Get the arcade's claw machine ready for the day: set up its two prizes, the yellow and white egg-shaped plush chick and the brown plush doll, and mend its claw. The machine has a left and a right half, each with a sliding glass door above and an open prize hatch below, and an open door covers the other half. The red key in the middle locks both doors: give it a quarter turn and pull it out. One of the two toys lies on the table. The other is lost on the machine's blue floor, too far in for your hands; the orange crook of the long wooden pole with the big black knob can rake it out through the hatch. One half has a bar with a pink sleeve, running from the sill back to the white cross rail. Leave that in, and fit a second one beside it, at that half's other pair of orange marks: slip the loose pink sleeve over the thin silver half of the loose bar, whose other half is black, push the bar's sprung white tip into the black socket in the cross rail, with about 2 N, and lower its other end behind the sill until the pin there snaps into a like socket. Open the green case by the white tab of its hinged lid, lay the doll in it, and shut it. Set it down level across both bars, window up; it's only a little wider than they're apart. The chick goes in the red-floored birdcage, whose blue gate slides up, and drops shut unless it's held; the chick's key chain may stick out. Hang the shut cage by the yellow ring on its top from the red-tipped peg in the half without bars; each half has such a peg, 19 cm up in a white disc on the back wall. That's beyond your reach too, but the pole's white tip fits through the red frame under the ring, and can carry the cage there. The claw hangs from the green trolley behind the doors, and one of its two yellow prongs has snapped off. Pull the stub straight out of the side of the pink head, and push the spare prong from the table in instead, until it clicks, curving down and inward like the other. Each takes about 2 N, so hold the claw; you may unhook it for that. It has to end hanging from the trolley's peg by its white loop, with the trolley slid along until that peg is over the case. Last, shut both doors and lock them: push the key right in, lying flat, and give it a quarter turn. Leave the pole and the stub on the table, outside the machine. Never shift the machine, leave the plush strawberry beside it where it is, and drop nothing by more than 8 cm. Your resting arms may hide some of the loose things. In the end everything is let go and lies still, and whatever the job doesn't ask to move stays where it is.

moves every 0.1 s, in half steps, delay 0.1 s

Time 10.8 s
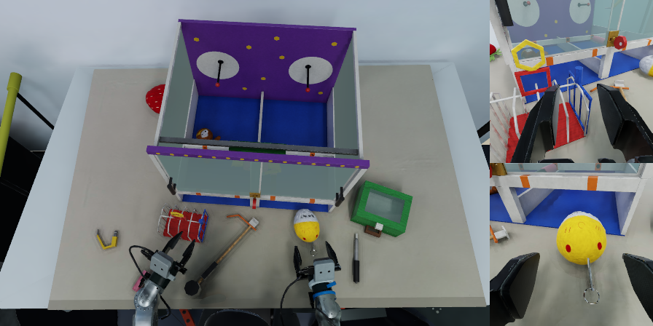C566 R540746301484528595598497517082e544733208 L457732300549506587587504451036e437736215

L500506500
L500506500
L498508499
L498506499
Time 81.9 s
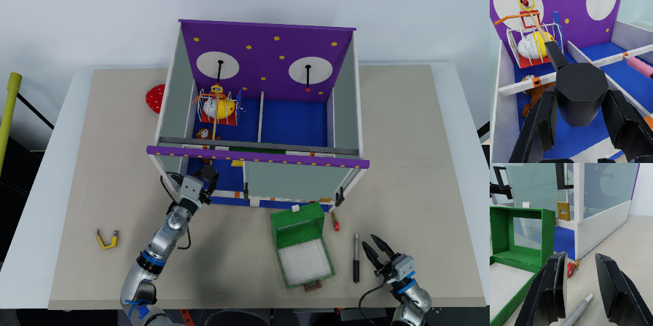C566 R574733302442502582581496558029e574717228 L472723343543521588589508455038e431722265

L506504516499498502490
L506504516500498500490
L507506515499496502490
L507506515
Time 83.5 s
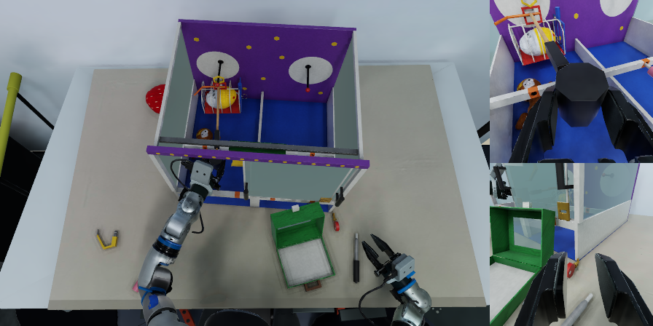C566 R574733302442502582581496558029e574717228 L476727354536524590592506462038e440722273

L503508475
L501504474
L501504474
L500506473
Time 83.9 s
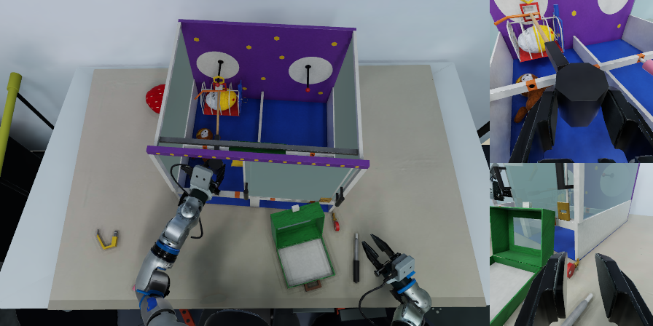C566 R574733302442502582581496558029e574717228 L475728350536525590592506461038e438723270

L498504469499506502490
L494502464499506502490
L490498456497508500490
L489496450497510500490
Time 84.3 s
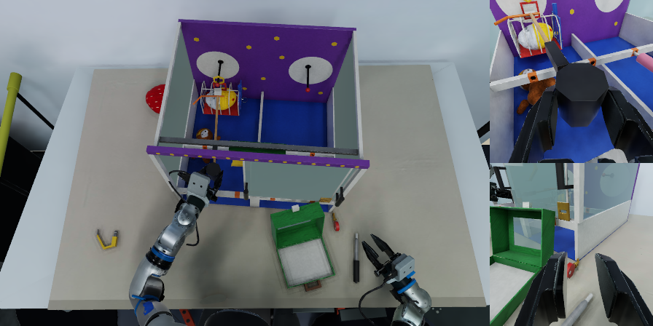C566 R574733302442502582581496558029e574717228 L474728345538525589591507460038e434724266

L485500435500514500490
L486502423503516500490
L487502419504516498490
L488494420507516497490
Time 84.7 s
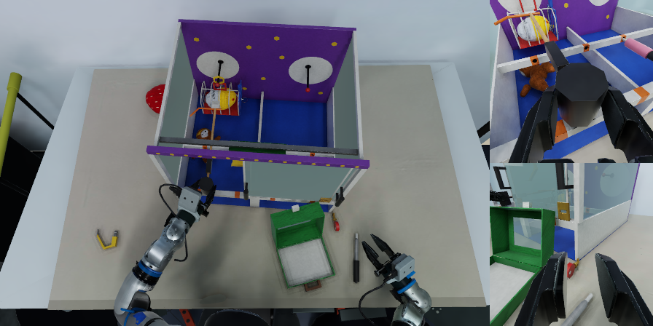C566 R574733302442502582581496558029e574717228 L469729334542525587589508455038e427724257

L487496419507516497490
L484496420507514497490
L484494420507514497490
L483494421507516497490e482488416
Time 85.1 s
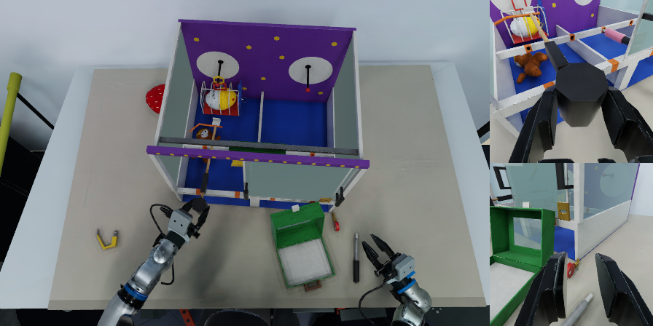C566 R574733302442502582581496558029e574717228 L465730320549523584585508448038e420722243

L483496421507516497490e489488416
L479494423508514499490
L478496420507516500490
L480498422506516499490
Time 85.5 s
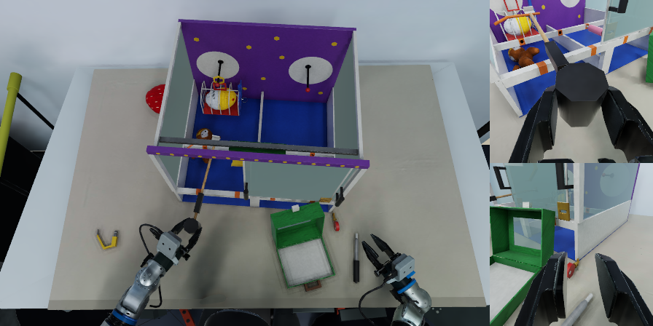C566 R574733302442502582581496558029e574717228 L461730306556520580581508442038e418719228

L480502422504516501490
L481506420503516500490
L480508419500516500490
L477512419497514500490
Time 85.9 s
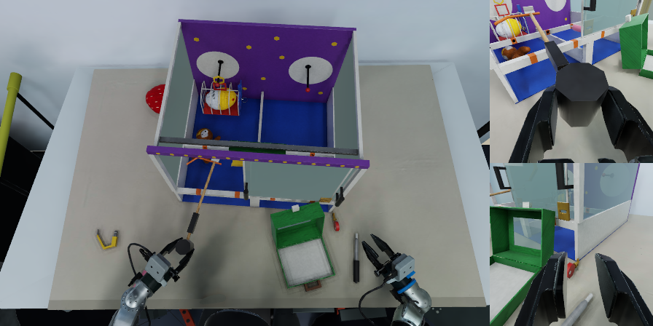C566 R574733302442502582581496558029e574717228 L457730293563517576575510435038e419715215

L475516418496514502490
L475516418494514501490
L476522416493514503490
L477526415492514504490
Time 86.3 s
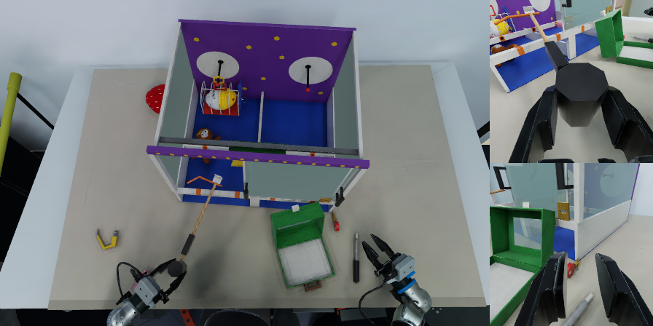C566 R574733302442502582581496558029e574717228 L453731279570517569569512428038e423711205

L478526420492514504490
L490542446492510511490
L498552469493504517490
L505558479490502520490
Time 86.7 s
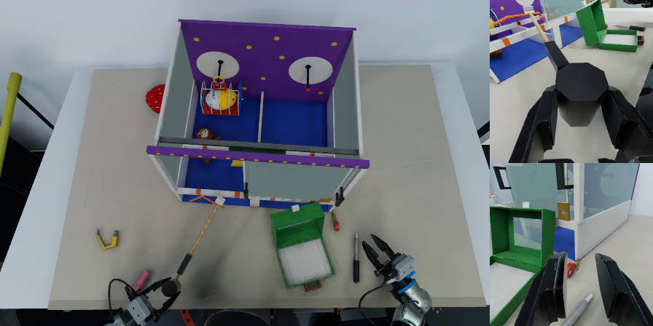C566 R574733302442502582581496558029e574717228 L450735269574521564562516423038e426710200

L503544482489500512490
L504538488490500510490
L506534492491498509490
L506534492490496507490
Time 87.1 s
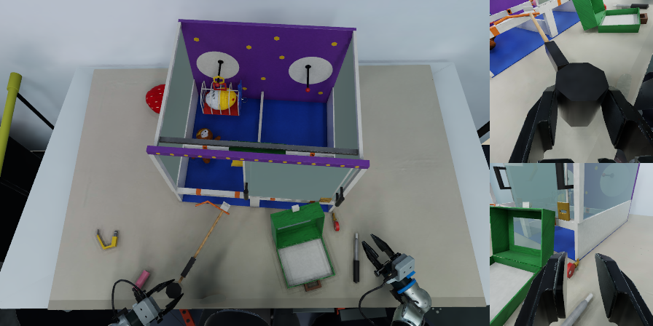C566 R574733302442502582581496558029e574717228 L451741269573528563558523422038e427712200

L504532491489496505490
L506528492489498505490
L506528492491498506490
L505528489489498505490e510506493
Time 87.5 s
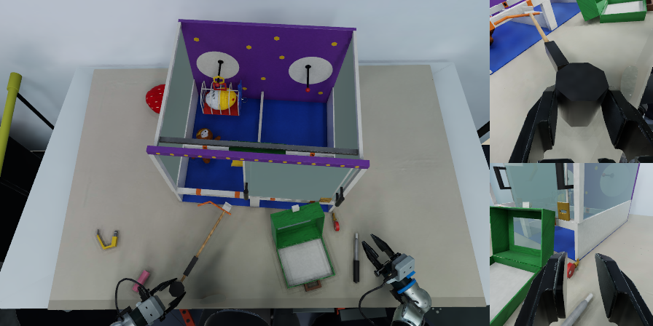C566 R574733302442502582581496558029e574717228 L452744270571532563557526422038e428714201

L507524490490498503490
L507518487490498500490
L502512487491498499490
L502510487491498496490
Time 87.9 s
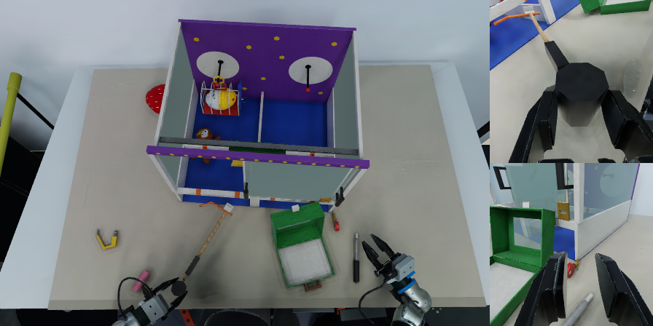C566 R574733302442502582581496558029e574717228 L453747270569535563557528422038e429716201

L502510487491498496490
L502510487491498496490
L501510486490498497490
L501508488492498497490
L502504494
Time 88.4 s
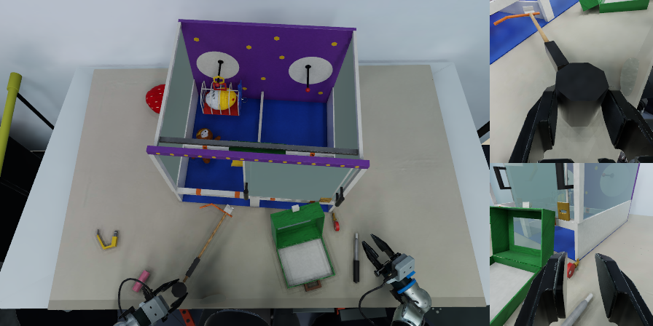C566 R574733302442502582581496558029e574717228 L453748269569536563557526422038e429716200

hold
hold
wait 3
L513502527497496498490
L527506551495494494490
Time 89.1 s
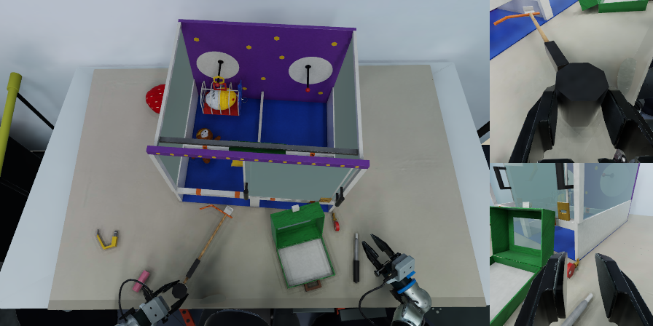C566 R574733302442502582581496558029e574717228 L453748269569536563558524422038e429716201

L530506554495494494490
L533510553494494495490
L536512560492492494490
L535510554494494495490
